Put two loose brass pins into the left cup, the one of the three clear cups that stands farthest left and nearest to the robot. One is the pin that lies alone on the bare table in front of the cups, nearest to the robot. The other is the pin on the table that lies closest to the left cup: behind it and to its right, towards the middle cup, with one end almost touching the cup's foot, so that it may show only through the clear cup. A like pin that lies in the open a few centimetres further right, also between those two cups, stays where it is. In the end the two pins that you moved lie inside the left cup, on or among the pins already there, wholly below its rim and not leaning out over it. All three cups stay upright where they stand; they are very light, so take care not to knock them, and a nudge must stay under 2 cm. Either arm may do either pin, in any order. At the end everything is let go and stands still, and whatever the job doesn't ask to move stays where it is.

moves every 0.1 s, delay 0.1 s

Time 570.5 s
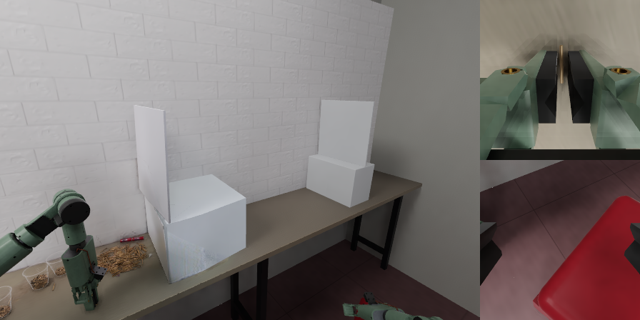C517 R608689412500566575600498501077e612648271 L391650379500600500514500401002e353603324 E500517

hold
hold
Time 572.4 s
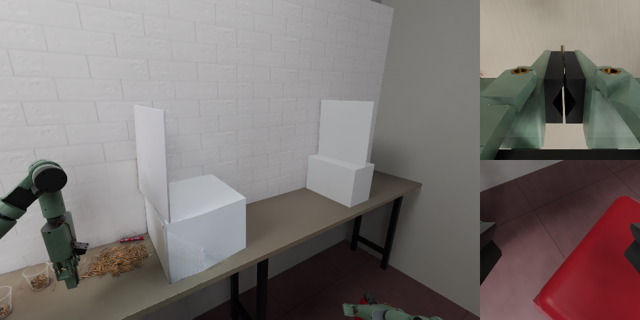C517 R608689412500566575600498501077e612648271 L378628378500600500546500411001e349594327 E500517

L454493495500463500500
L454498495500462500500
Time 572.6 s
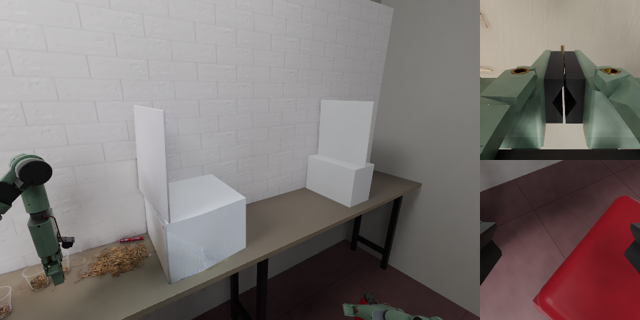C517 R608689412500566575600498501077e612648271 L368626377501600500570500428001e346593325 E500517

L453500495500462500500
L452500494500462500500
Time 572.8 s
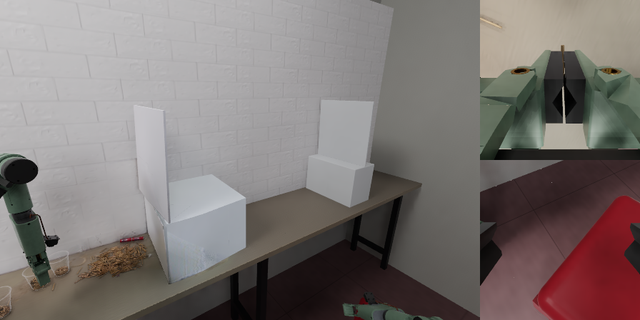C517 R608689412500566575600498501077e612648271 L358626376501600500588500452001e342593322 E500517

L450500494500464500500e477494483
L448501494500467500500e476491483
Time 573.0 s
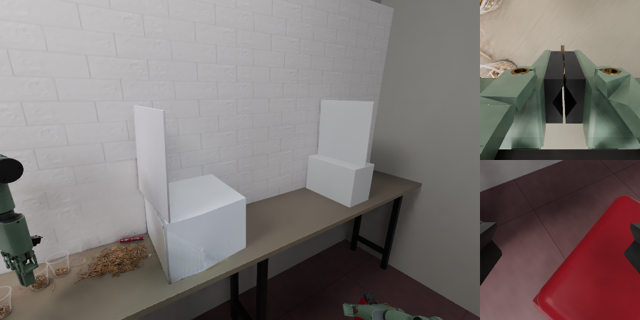C517 R608689412500566575600498501077e612648271 L347626375500600500598500479001e337592319 E500517

L454502495500479500500
L462504495500489500500
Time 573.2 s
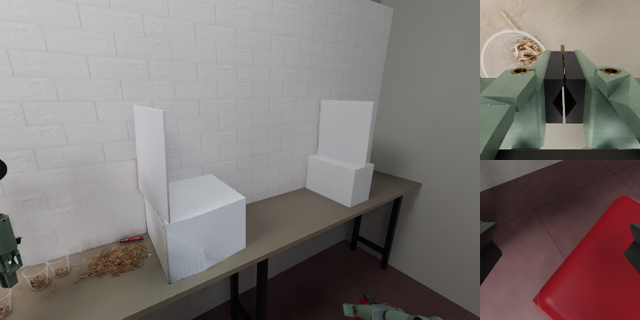C517 R608689412500566575600498501077e612648271 L336626374500600500600500497001e333591315 E500517

L476507497500495500500
L488510498
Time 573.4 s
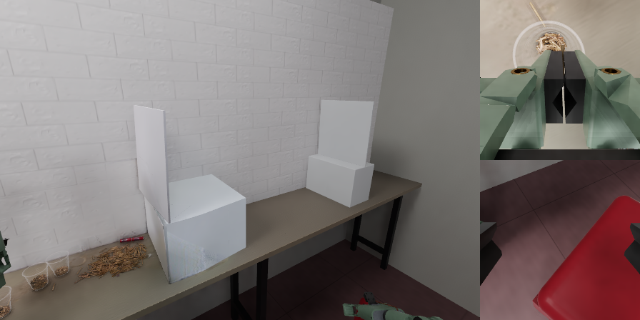C517 R608689412500566575600498501077e612648271 L330627373500600500600500501001e331591313 E500517

L494506499
L498501500
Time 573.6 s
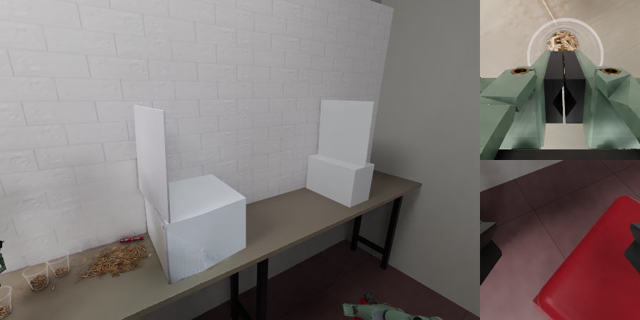C517 R608689412500566575600498501077e612648271 L329629373500600500600500501001e330591312 E500517

hold
hold
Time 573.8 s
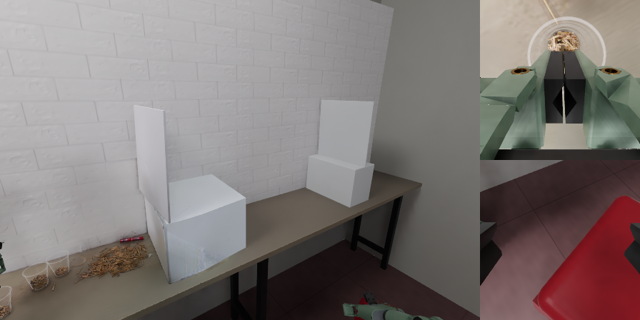C517 R608689412500566575600498501077e612648271 L329630373500600500600500501001e330591312 E500517

hold
L502507500
L503514501
L502522500
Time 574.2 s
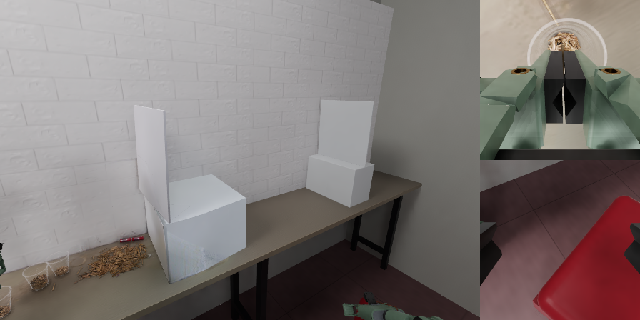C517 R608689412500566575600498501077e612648271 L329632373500600500600500501001e330593311 E500517

L501527499
L500523499
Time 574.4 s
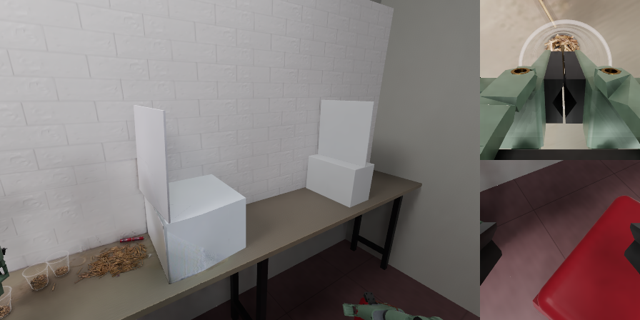C517 R608689412500566575600498501077e612648271 L330638373500600500600500502001e330595309 E500517

L500516499
L500507499
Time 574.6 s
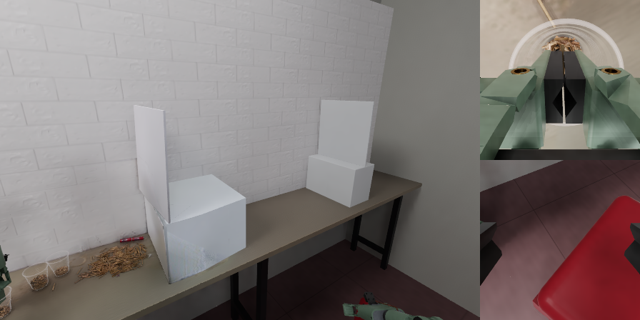C517 R608689412500566575600498501077e612648271 L330641373500600500600500502001e330597308 E500517

L500502500
hold
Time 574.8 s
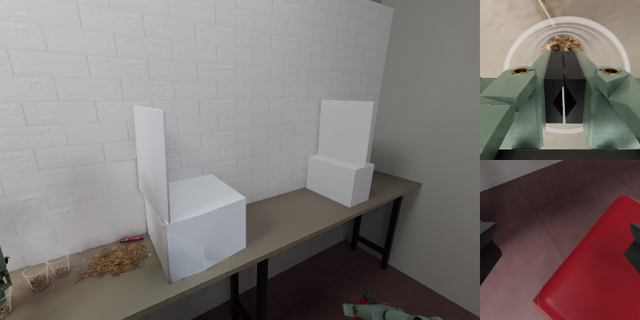C517 R608689412500566575600498501077e612648271 L329642373500600500600500502001e330597308 E500517

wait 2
L500500500500500500510
L500500500500500500510
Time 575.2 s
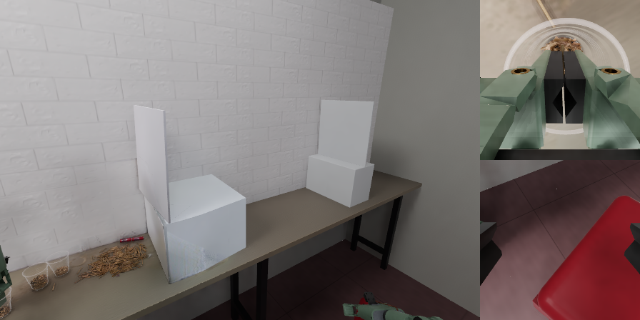C517 R608689412500566575600498501077e612648271 L330642373500600500600500502002e330597308 E500517

L500500500500500500508
hold
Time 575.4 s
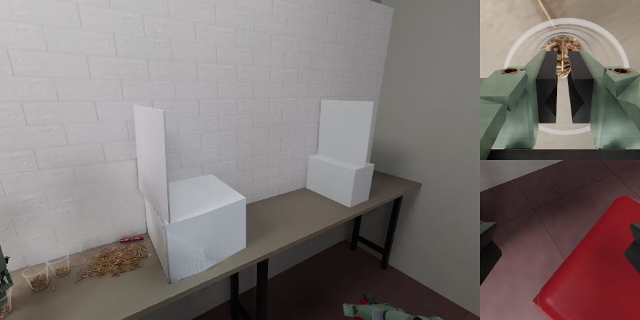C517 R608689412500566575600498501077e612648271 L330642373500600500600500502009e330597308 E500517

hold
hold
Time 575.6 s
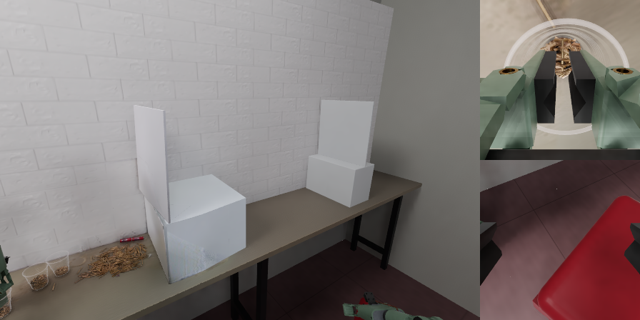C517 R608689412500566575600498501077e612648271 L330642373500600500600500502009e330597308 E500517

hold
L500491500
L500483500
L500476501500495500500
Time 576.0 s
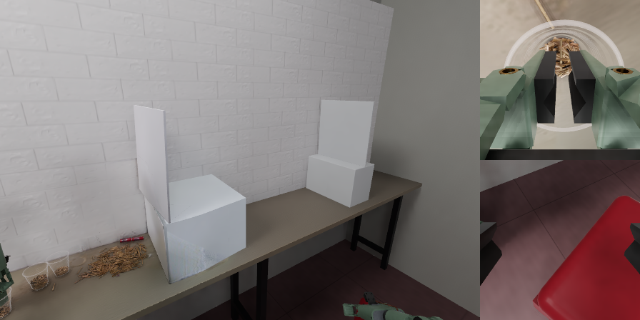C517 R608689412500566575600498501077e612648271 L330639373501600500600499501009e331596309 E500517

L499470501500490500500
L492477509500483501500
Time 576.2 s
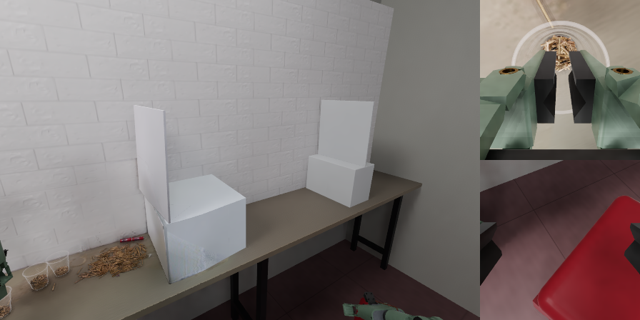C517 R608689412500566575600498501077e612648271 L330633374501600500600499509009e331593312 E500517

L485486517501476501500
L481494523501472500500
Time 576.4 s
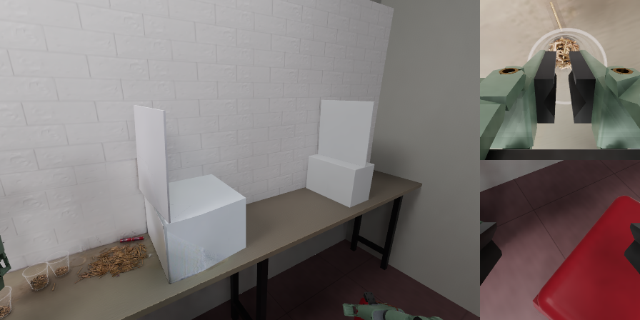C517 R608689412500566575600498501077e612648271 L327630377500600500596500527009e332590315 E500517

L478500526501469500500
L485510519501477501500
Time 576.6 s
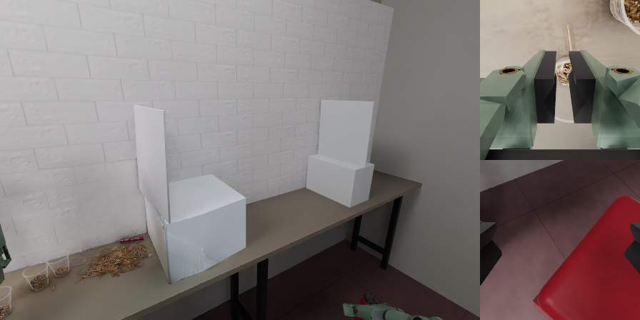C517 R608689412500566575600498501077e612648271 L321630382500600501586500550009e334588318 E500517

L493520510500486500500
L497531504500493500500
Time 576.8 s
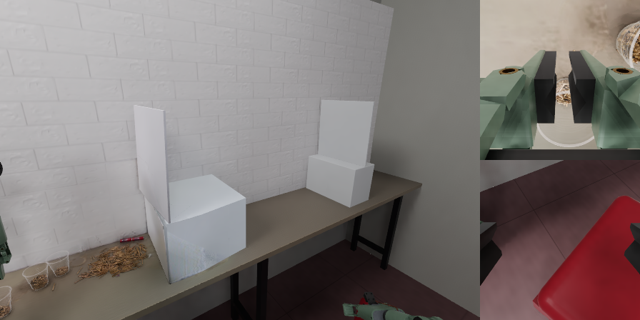C517 R608689412500566575600498501077e612648271 L320634385499600501580500560009e335588319 E500517

L499538500
L504532499
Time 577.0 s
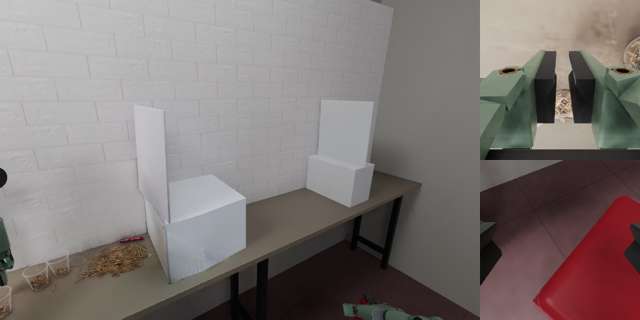C517 R608689412500566575600498501077e612648271 L319642385499600501579500561009e335591318 E500517

L508523499
L511513500
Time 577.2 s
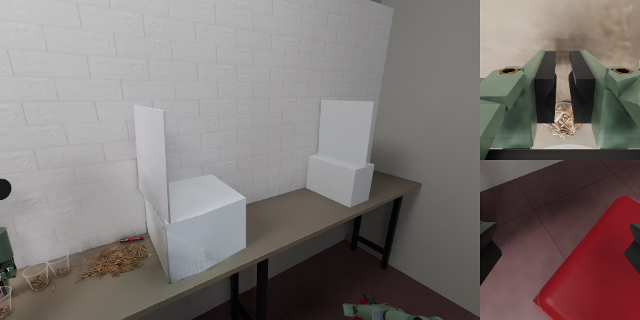C517 R608689412500566575600498501077e612648271 L321647385499600501579500561009e336595316 E500517

L512506500
L507502500
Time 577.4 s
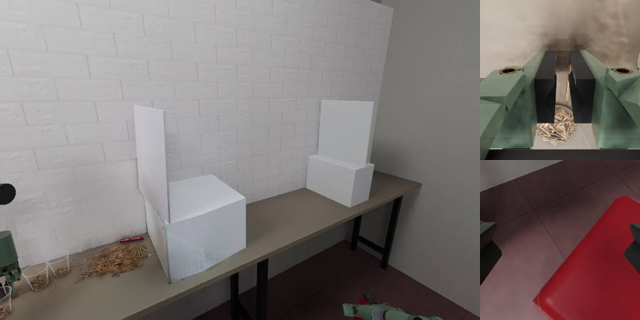C517 R608689412500566575600498501077e612648271 L324648385499600501579500561009e337596316 E500517

hold
hold
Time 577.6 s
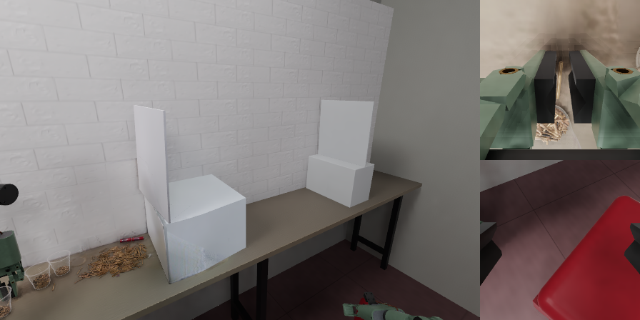C517 R608689412500566575600498501077e612648271 L324649385499600501579500561009e337597316 E500517

hold
L499500498
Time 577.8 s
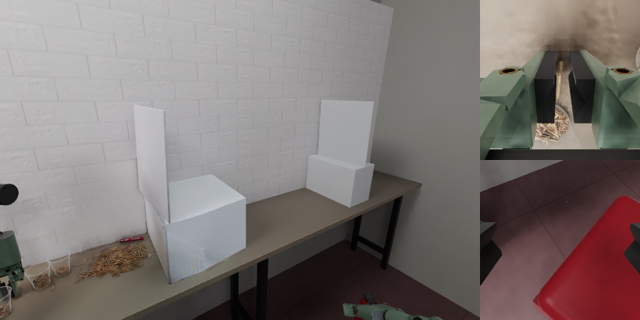C517 R608689412500566575600498501077e612648271 L324649385499600501579500561009e337597316 E500517

L498500498
L498502499
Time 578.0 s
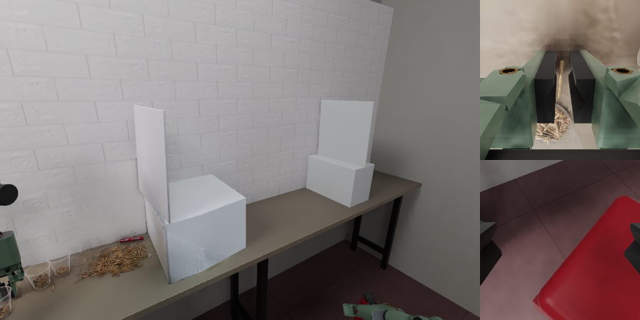C517 R608689412500566575600498501077e612648271 L324649385499600501579500561009e337597316 E500517

L499504499
L500503499
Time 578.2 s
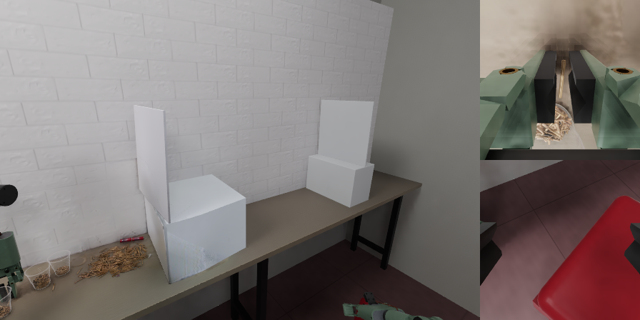C517 R608689412500566575600498501077e612648271 L324649385499600501579501561009e337597316 E500517

L500503500
L500504501
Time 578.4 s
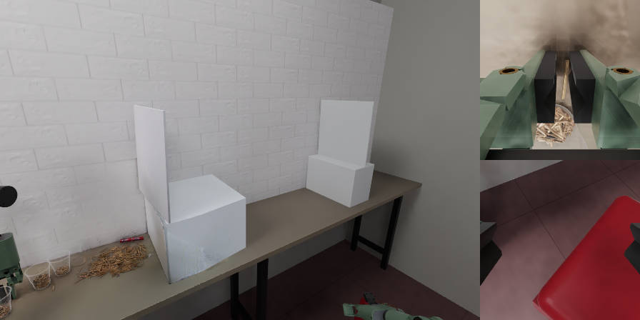C517 R608689412500566575600498501077e612648271 L324650384499600501579501561009e337597315 E500517

L500503500
L500503500
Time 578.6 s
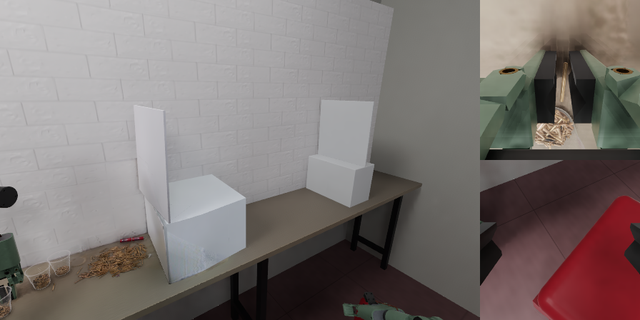C517 R608689412500566575600498501077e612648271 L324650385499600501579500561009e337598315 E500517

L500500500
L500500500
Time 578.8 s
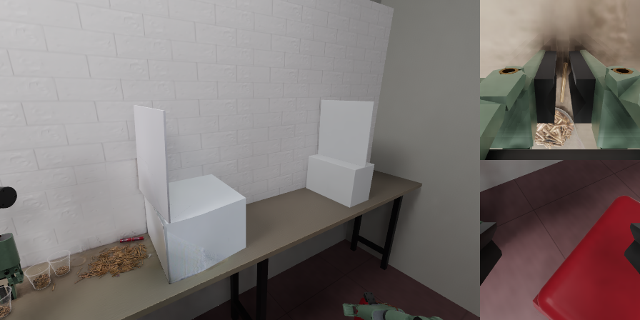C517 R608689412500566575600498501077e612648271 L324650385499600501579500561009e337598315 E500517

L500500500
hold
L500498500
hold
L500500500500500500495
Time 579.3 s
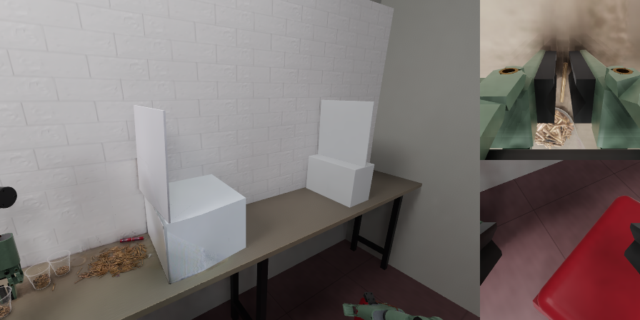C517 R608689412500566575600498501077e612648271 L324650385499600501579500561009e337598315 E500517

L500500500500500500495
L500500500500500500495
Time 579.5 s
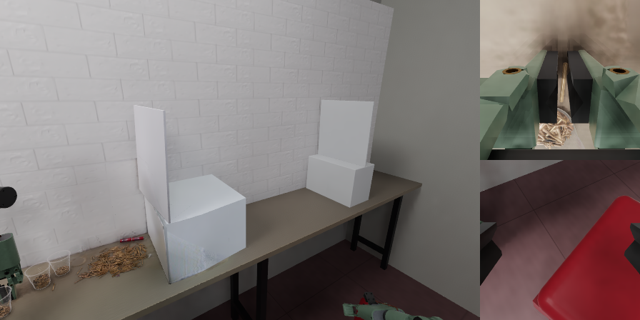C517 R608689412500566575600498501077e612648271 L324650385499600501579500561002e337598315 E500517

hold
hold
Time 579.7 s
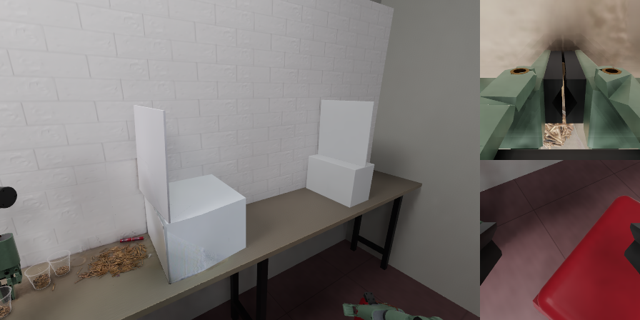C517 R608689412500566575600498501077e612648271 L324650385499600501579500561002e337597315 E500517

hold
L497493502500500500508
L493486505
L494472506
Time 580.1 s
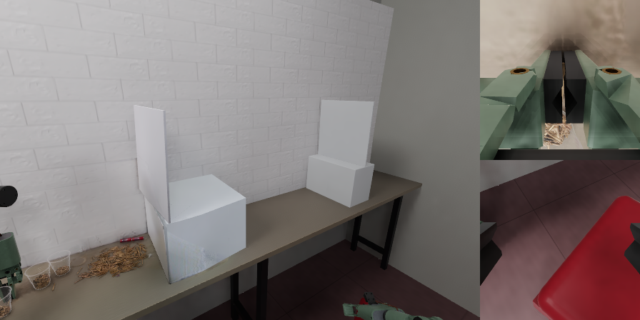C517 R608689412500566575600498501077e612648271 L323648386499600501579500561002e337595317 E500517

L493459506
L496459504
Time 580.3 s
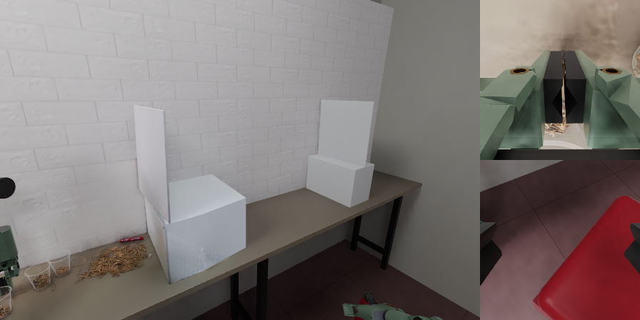C517 R608689412500566575600498501077e612648271 L321640387499600501579500561002e337591319 E500517

L499463502
L506474492
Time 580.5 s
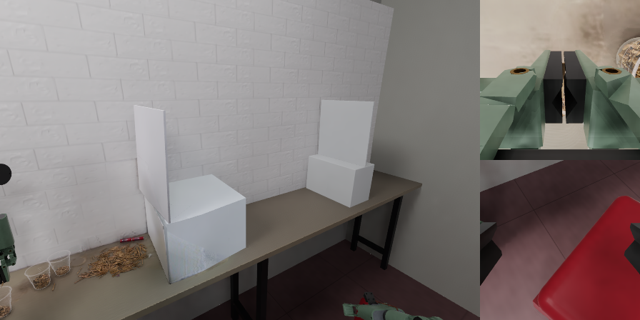C517 R608689412500566575600498501077e612648271 L321632387499600501579500561002e336587321 E500517

L511483483
L515494475
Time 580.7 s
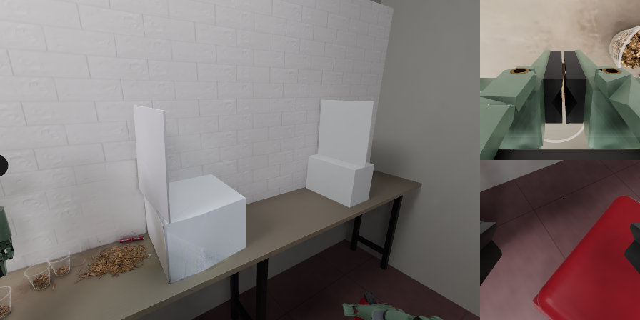C517 R608689412500566575600498501077e612648271 L323628384499600501579500561002e336587320 E500517

L519501470
L514508478
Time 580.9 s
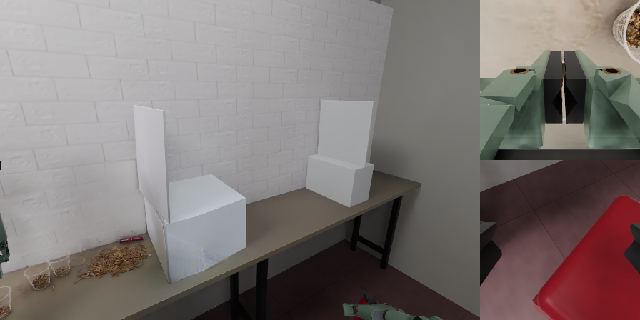C517 R608689412500566575600498501077e612648271 L327627377498600501579500561002e335591318 E500517

L507511488
L503506494
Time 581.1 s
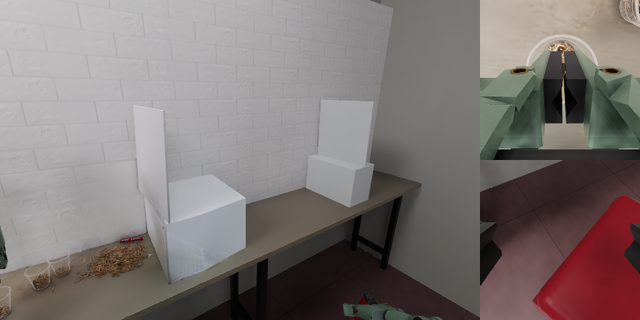C517 R608689412500566575600498501077e612648271 L328629374498600501579500561002e335594316 E500517

L501501499
hold
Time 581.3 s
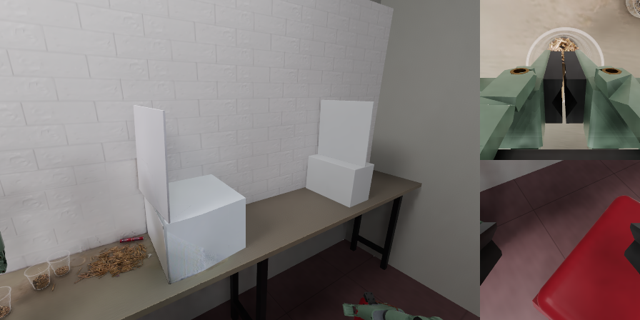C517 R608689412500566575600498501077e612648271 L328630374498600501579501561002e335595315 E500517

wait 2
L500507500
L501513500
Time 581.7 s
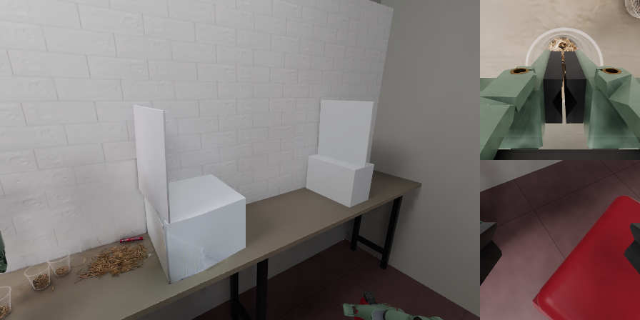C517 R608689412500566575600498501077e612648271 L329631374499600501579501561002e335595315 E500517

L501520500
L500525500
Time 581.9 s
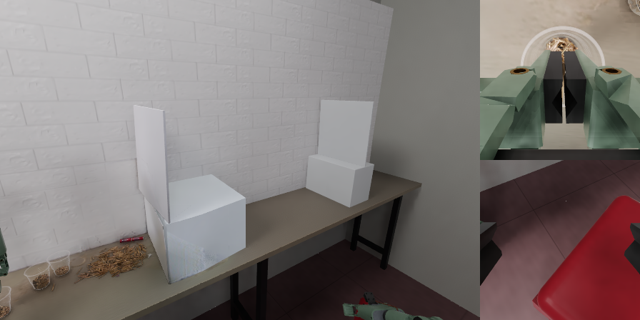C517 R608689412500566575600498501077e612648271 L329635374499600501579501561002e335598313 E500517

L500521499
L500515499
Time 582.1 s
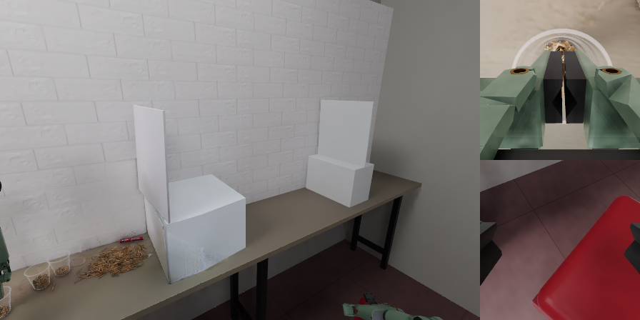C517 R608689412500566575600498501077e612648271 L329640374499600501579501561002e335600312 E500517

L500507500
hold
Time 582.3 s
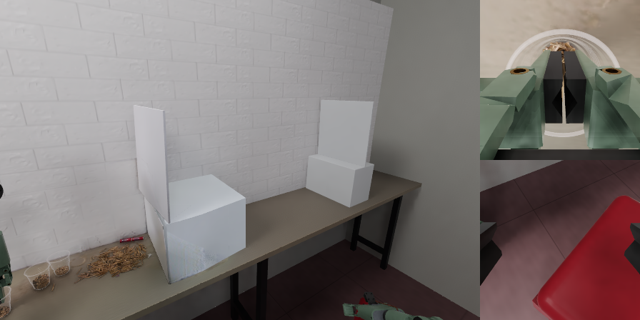C517 R608689412500566575600498501077e612648271 L329642374499600500579501561002e335601311 E500517

hold
hold
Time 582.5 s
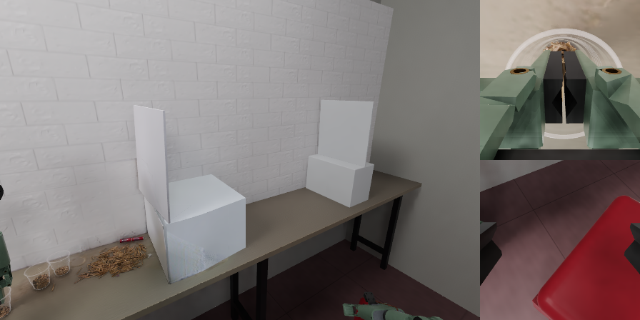C517 R608689412500566575600498501077e612648271 L329642374499600501579501561002e335601311 E500517

L500500500500500500514
L500500500500500500508
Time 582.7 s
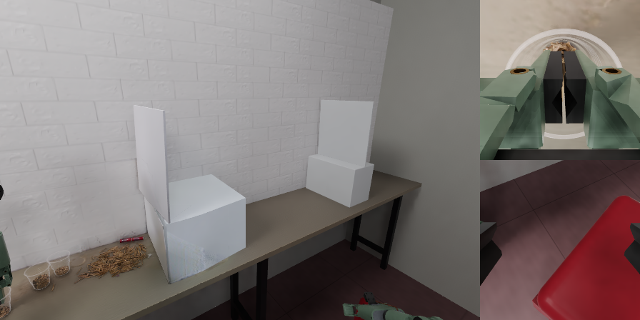C517 R608689412500566575600498501077e612648271 L329642374499600501579501561004e335601311 E500517

L500500500500500500505
hold
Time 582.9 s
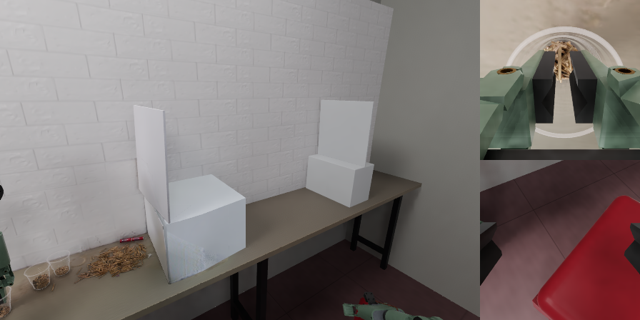C517 R608689412500566575600498501077e612648271 L329642374499600501579501561010e335601311 E500517

hold
hold
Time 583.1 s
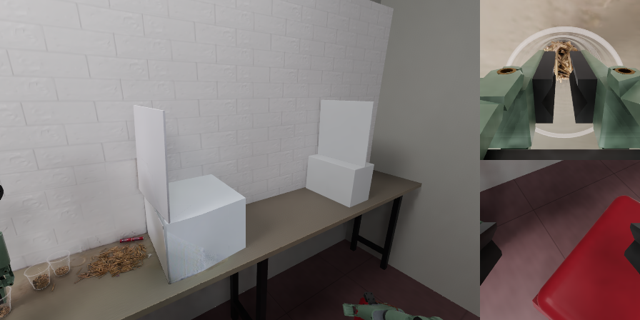C517 R608689412500566575600498501077e612648271 L329642374499600501579501561010e335601311 E500517

L500491500
L500483500
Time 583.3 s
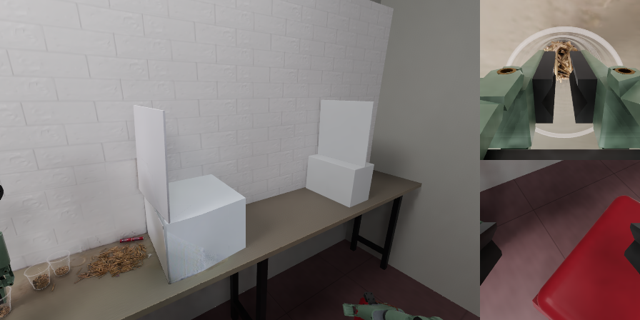C517 R608689412500566575600498501077e612648271 L329641374499600501579501561010e335600311 E500517

L500467500
L501454500
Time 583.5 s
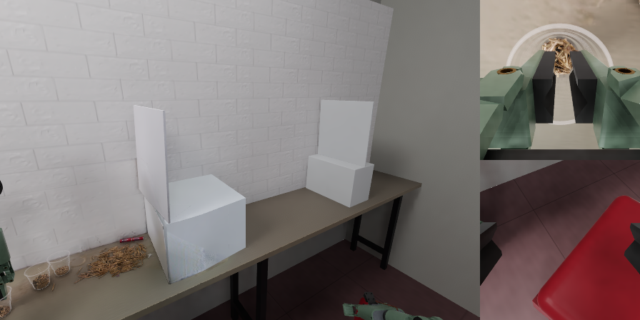C517 R608689412500566575600498501077e612648271 L330635374499600500579500561010e335597314 E500517

L505457495
L509463489
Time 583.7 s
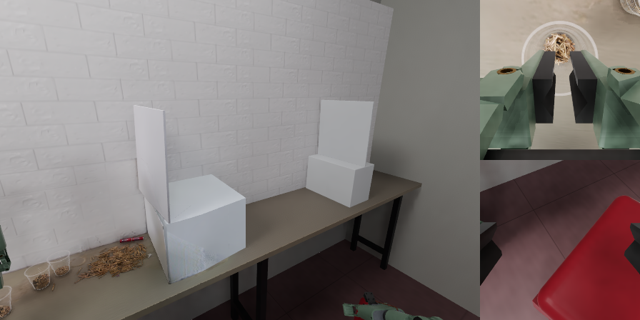C517 R608689412500566575600498501077e612648271 L331625373499600501579500561010e335593317 E500517

L511478487
L512492487
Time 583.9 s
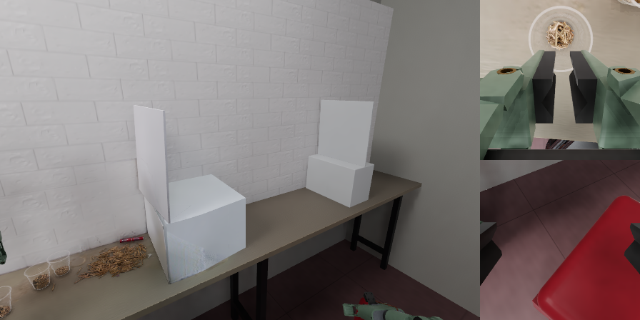C517 R608689412500566575600498501077e612648271 L332619370499600501579500561010e336592318 E500517

L507498492e496501495
L502500498e494497495
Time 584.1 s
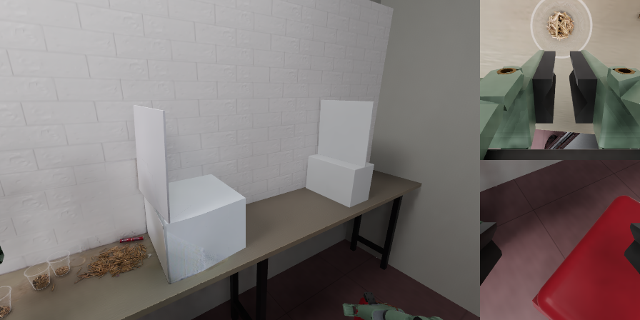C517 R608689412500566575600498501077e612648271 L335619368499600501580500561010e335592318 E500517

hold
hold
